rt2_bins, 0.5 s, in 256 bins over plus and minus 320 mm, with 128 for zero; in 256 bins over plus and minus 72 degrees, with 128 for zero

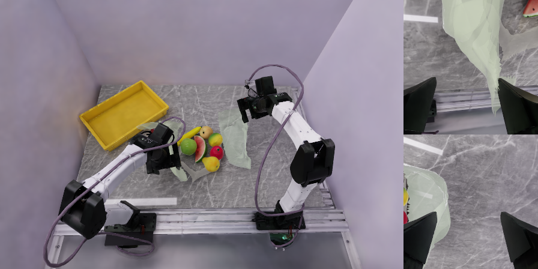R 430 -214 164, 53 11 -84, 34 -94 9, 86. L 194 161 111, 22 -17 -96, 16 -97 20, 85. Camera -145 56 970, 51 -4 -86, -2 -100 4

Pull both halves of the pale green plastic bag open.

0 128 128 128 128 128 128 0 128 128 128 128 128 128 2
